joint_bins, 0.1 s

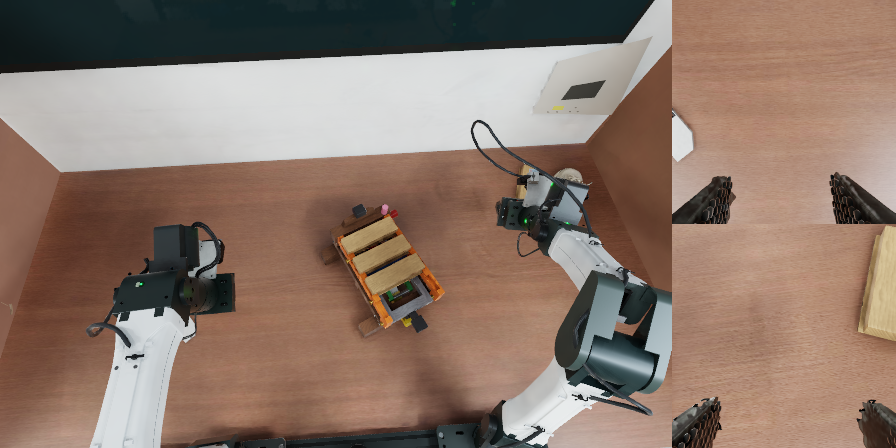R joints -23 111 71 -6 -12 -9, 484 -417 116, 71 -9 -70, -15 -99 -2, 64. L joints 3 78 67 -62 3 2, 289 259 193, 31 -3 -95, 0 -100 3, 48. Camera 57 43 865, 48 -3 -88, -7 -100 -1

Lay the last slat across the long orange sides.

126 147 155 117 133 132 179 142 130 131 127 128 131 131
